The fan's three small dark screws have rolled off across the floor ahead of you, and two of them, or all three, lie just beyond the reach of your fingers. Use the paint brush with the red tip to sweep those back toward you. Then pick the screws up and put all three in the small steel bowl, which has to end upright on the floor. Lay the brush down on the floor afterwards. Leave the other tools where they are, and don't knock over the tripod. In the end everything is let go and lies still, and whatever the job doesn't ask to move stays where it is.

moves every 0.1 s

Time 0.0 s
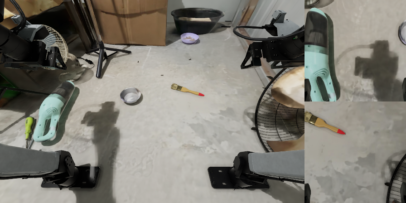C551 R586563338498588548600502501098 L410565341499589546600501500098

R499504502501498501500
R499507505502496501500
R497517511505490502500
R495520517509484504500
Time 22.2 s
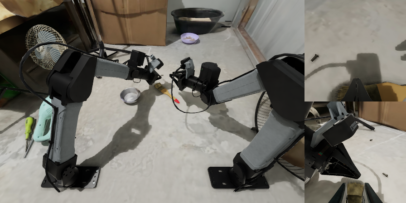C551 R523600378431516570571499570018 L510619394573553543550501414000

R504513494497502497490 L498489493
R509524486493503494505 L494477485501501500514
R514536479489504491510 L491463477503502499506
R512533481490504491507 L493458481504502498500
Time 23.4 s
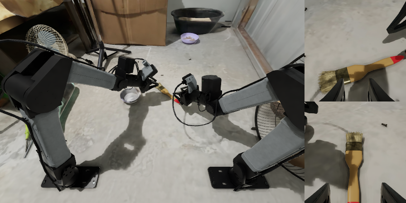C551 R532619365442543569577500564057 L504611373581543539538512408030

R507521486494501493500 L492467466525517490518
R505519488495501494500 L489467464527517489512
R504515490496500495500 L489464465529518488518
R503513491496500496500 L489465465529518488512
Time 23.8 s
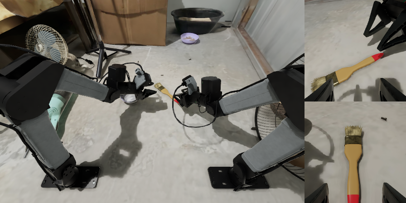C551 R532621364444546569578500563059 L501609361589530533526526407052

R503513491496500496500 L490465465528518489518
R503513492496500497500 L491467468527516490512
R503512492497500497500 L493469473524514491506
R503512492497500497500 L493473477521512492510
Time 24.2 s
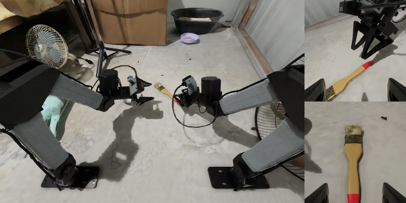C551 R532621364444546569578500563059 L498604352595517525516541410069

R503512492497500497500 L494477481518510493509
R503512492497500497500 L493479483515509495506
R503512492497500497500 L494481486513507496500
R502510493497500497500 L494483488512506496500
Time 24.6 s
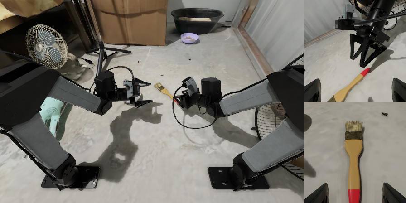C551 R533623362445548568578500563059 L497602347597511520512550414076

R501506496 L495485490510505497500
R500503498 L494488490509505497500
R500502499 L494489491508504497500
L494489491508504497500
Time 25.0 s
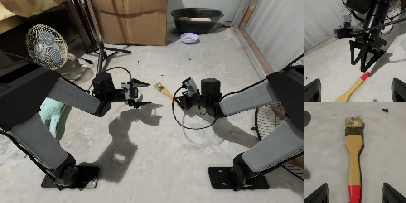C551 R533624362445549568578500563059 L497600344598507516510554417076

L495490493507503498500
L496490496505502499500
L496491498504501499500
L496492499504501499500
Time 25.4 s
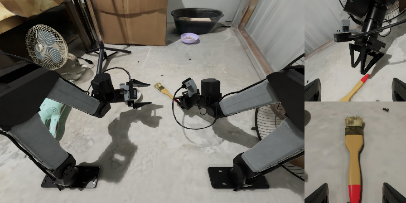C551 R533624362446550568578500563059 L497600343599506515509556418076

L496493499503501499500
L496493499
L496494499
L496495500
L496495500
L496495500
L496495500
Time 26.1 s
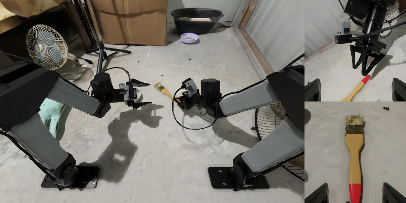C551 R533625361446550567578500563059 L496599343599505515509557418076

L496495500
L497495499
L498495499
L498495499
L498495499
L498495499
L498495499
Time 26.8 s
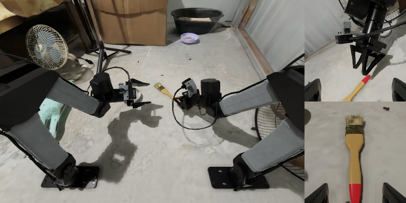C551 R533625361446550567578500563059 L496598343599505515509558419076

L498496499
L498498499
L499501500
L500502500
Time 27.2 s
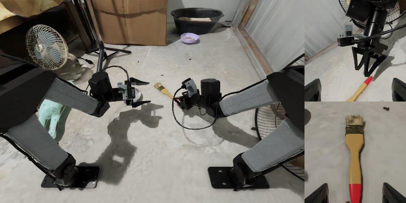C551 R533624362446550567578500563059 L496597343599504514509559420076

L500503500
L500503500
L500503500
R498503503 L500503500
R496508505 L500503500
R493519510500500500487 L500503500
R491530515499499500487 L500502500
R492534514499500500487 L500502500
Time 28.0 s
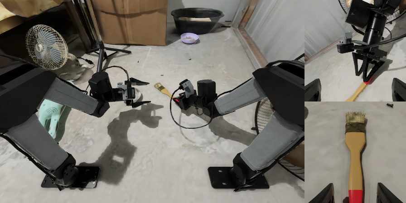C551 R531630364445551566577500564046 L496597343599504514509559420076

R493529512501500501495
R494518509503500501495
R496511508503500501500
R498508504
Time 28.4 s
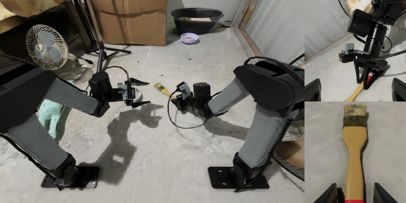C551 R529635367445550567577499564040 L496598343599505514509559419076

R500508501
R501508500499501500460
R501509499499501500460
R501509499499501500481
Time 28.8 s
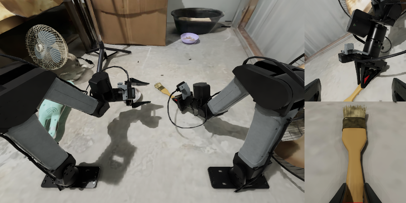C551 R529635367445549567577499564019 L496598343599505514509558419076

R500509499499501500482
R501509499499500500482
R501509498
R501502498
R501495498
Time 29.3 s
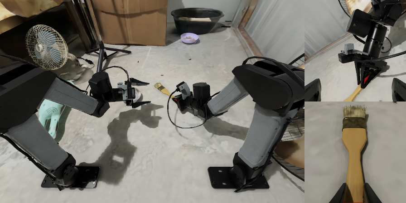C551 R529635367445549568577498564019 L496598343599505514509558419076

R500480498
R500466498499500499490
R499468499
R495473498499498494490
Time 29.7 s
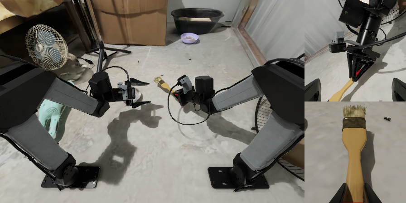C551 R528623368445547569577497564019 L496598343599505514509558419076

R492486495497496487490
R489491491496494481490
R489489490498493477490
R491490486499493474490
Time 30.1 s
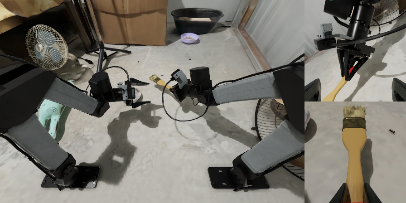C551 R523615367448554566571484569019 L496598343599505514509558419076

R495492483498492473490
R499491480498492472490
R502489479499492472490
R504487476500491472490
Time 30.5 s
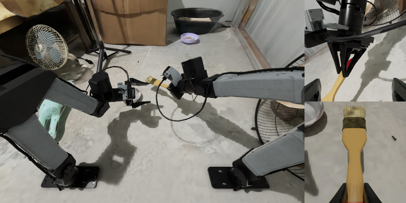C551 R519608362455564563557467575019 L496598343599505514509558419076

R506486474500490472490
R509484472499490472490
R512482472500490472490
R515481470500489472490
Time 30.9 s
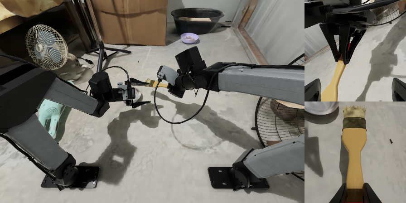C551 R518600355464572560538453579019 L496598343599505514509558419076

R517481468500489472490
R520481467500489472490
R522480466500488472490
R526481466500488473490 L504500501
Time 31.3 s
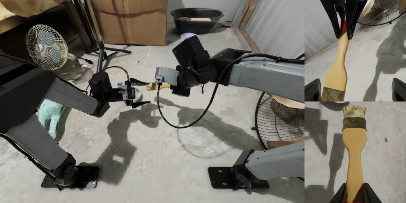C551 R520591346473577559515443581019 L496598343599505514509558419076

R528481467500489473490 L509500502
R526486473500491477490 L519501503
R522491479499493481490 L528501505
R517499488498497486490 L536500507
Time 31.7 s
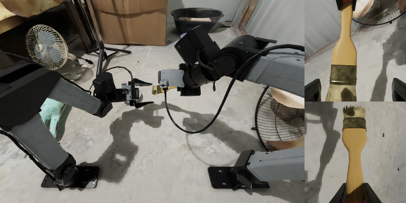C551 R525584338481579558496440580019 L500598343599505514508558419076

R513504493498499491490 L534499508
R509505497498500494490 L527498509
R506504498499500496490 L522499508499498500494
R505504499499501497490 L519499508499498500494
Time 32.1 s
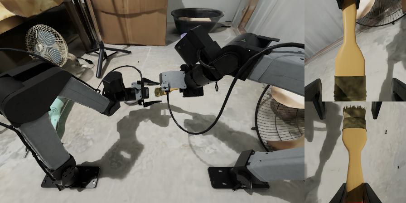C551 R527584337484580557492441581019 L508598345599505514508559420073

R504503499 L518500507
R504503499 L517500506
R504503499 L515500505
R504503499 L512499504
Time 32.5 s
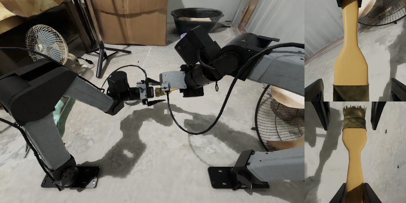C551 R527584337484580557492441580019 L512599346599506515509559420071

R504503499 L512499504
R504503499 L513499503
R503503499 L514499503
R504503499 L511499502
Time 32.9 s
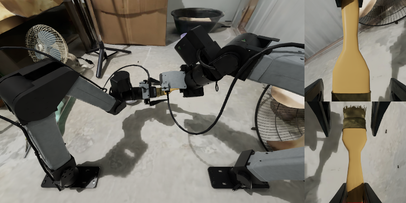C551 R527584337485580557492441580019 L514599346599506516509560420071

R504503499 L508499503
R504503499 L506499503
R503503499 L505499502
R504503499 L505499502
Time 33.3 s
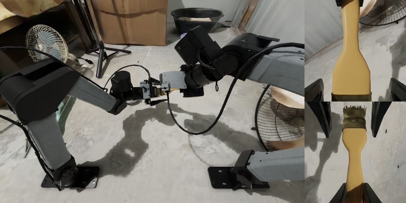C551 R527584337485581557492441581019 L515599346599506516509559420071

R503503500 L505499502
R503503500 L505499502
R502503500 L505499502
R502503500 L505499502
R502502500 L505498501
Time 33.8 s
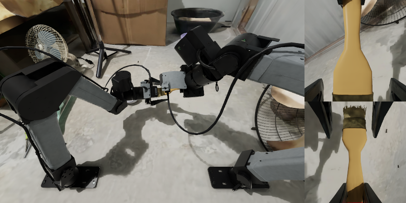C551 R527584337485581557492441581019 L515599347599506516509559420071

R503503500 L503498500
R502503500 L502498500
R502503500
R502502500
R502502500
R502503500
R502503500
R502503500
R502502500
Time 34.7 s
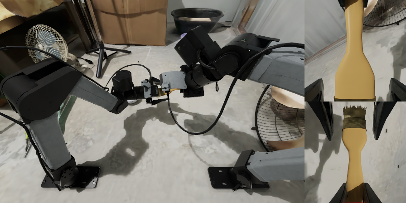C551 R527584337485581557492441581019 L516599347599505515509559420071

R502502500
R502502500
R502502500
R502502500
R501502500
R501502500
R501502500
R501502500
R501502500
R501502500
R501502500
L500500499500500499460
L500500499500500499460
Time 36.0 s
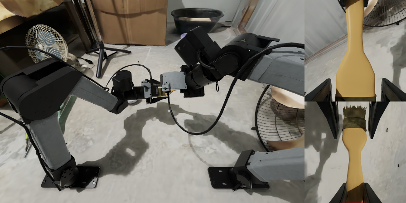C551 R527584337486581557492442581019 L516599347599506515509558419046

L500500500500500499460
L500499500501500499462
L499499500501500500463
L499499500501500500463
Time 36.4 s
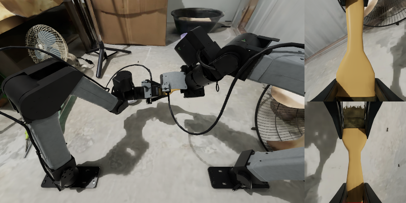C551 R528584337486581557492442581019 L516599347599505515509558419038

R500501501500500500540
R500501501500500500540
R500501500500500500532
hold
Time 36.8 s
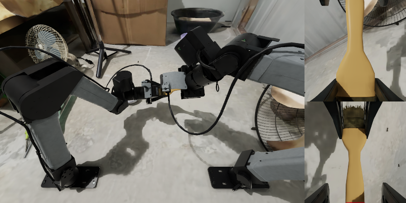C551 R528584337486581557492442581057 L516599347599506515509558419038

hold
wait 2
R499501500499498502500
R499501500499497504500
R498501500499493509500
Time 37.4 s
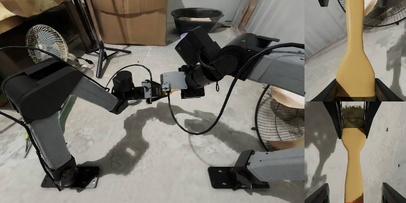C551 R528585337485581557492442581057 L516599347599506515509559419038

R497501499499489514500
R494499498499485518500
R489496498499482521500
R485495498499479523500
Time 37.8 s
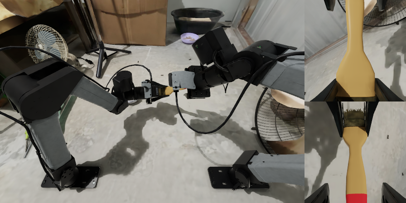C551 R531586337470579554495443582057 L516599347599506515509559420038

R483495497499478524500
R482495496500477525500
R481493494501476526500
R481491494501475526500
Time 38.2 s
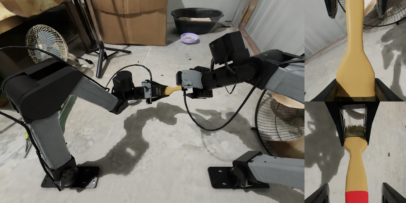C551 R530587338447572546495444583057 L516599347599506515509559420038

R481490493501475526500
R481489492502475526500
R482491491501475526500
R484493491500476526500
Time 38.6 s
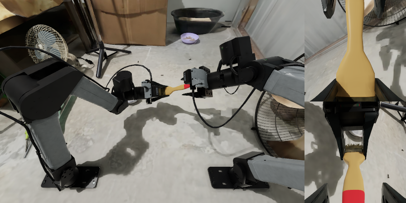C551 R529586338426558535494443582057 L516599347599506515509559420038

R485493492500476527500
R487492491500477526500
R488491490500478525500
R490490490501481521500
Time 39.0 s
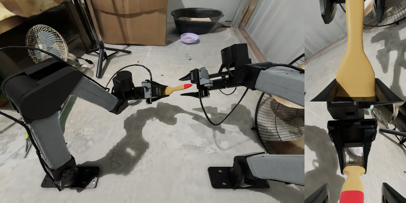C551 R527587339412541521494443582057 L516599347599506515509559420038

R492490489501484517500
R494492490501488512500
R495494491500491509500
R496496492500494507500
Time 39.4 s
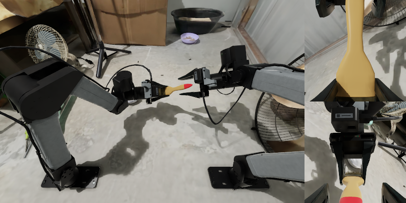C551 R526585338407533515492441581057 L516599347599506515509559420038

R497498493499495505500
R498499494498496504500
R498498494498496504500
R498498494498496504500
R498498494498496504500
R498499494498496504500
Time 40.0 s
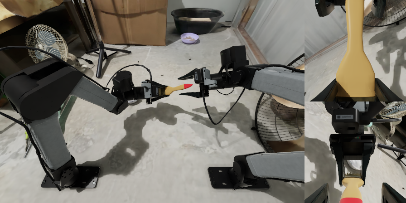C551 R525585337406532514492440580057 L516599347599505515509559420038

R498499494498496504500
R499500495498497503500
R499500496498498503500
R500501497498498502500
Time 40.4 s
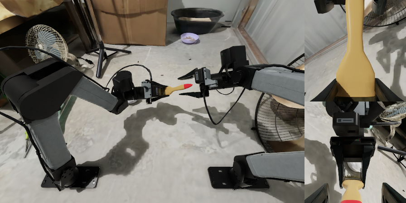C551 R525584337406531513492440580057 L516599347599505515509559420038

R500501497498498502500
R500501497498498502500
R499501496497498502500
R499501496497498502500
R499501496497498502500
R499501496497498502500
R499501496497498502500
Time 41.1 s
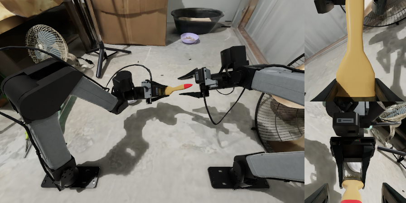C551 R525584337406530513491440579057 L516599347599505515509559420038

R499501497497498502500
R500502497
R500501498
R501501498
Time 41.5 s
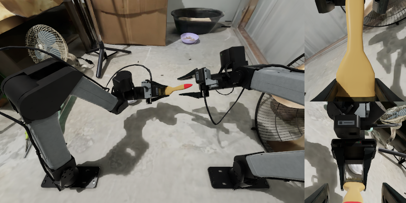C551 R525584336405529511491441580057 L516599347599505515509559420038

hold
R501501499
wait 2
R501502500499500500495
R501503500499500500495
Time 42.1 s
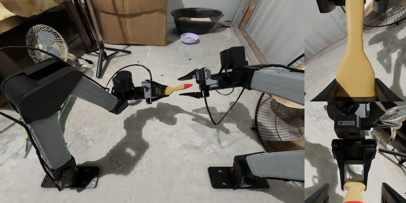C551 R525584336405529511491441581055 L516599347599505515509559420038

R501505501500500500489
R500505501500500500492
R500506501500500500490
R500505502501500500494
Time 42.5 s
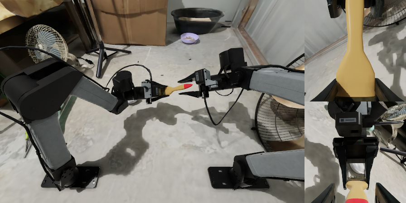C551 R525586336405529510491443581042 L516599347599505515509559420038

R500503502
R500501502
hold
hold
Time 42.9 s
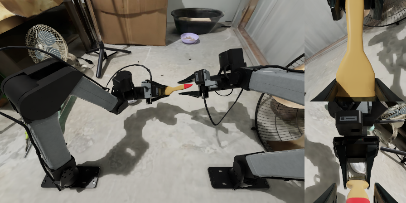C551 R525586337405529510491443582041 L516599347599505515509559420038

R500500501502500500460
R500500501502500500460
R501501501501500500478
R501501501501500500478
R500501501501500500478
L500499501500500499525
